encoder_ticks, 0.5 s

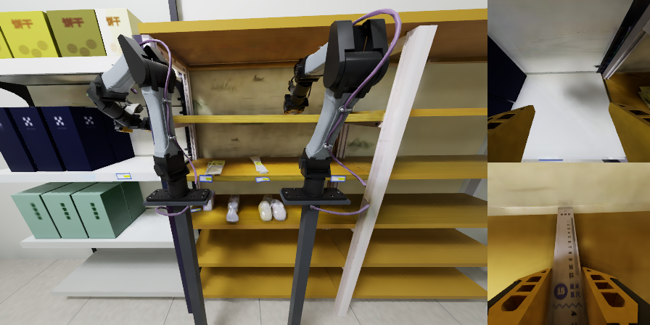R joints -1 64 66 -36 -1 0, 344 -237 281, 82 0 -57, -1 -100 -1, 35. L joints 64 90 73 -40 48 48, 272 511 209, 83 0 -56, 1 -100 1, 93. Camera -445 -4 264, 95 2 -31, 1 -100 -2
2031,2775,2794,1635,2036,2046,35,2779,3068,2875,1593,2598,2595,93

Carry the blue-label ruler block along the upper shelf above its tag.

2032,2765,2809,1635,2037,2046,0,2779,3068,2875,1593,2598,2595,93
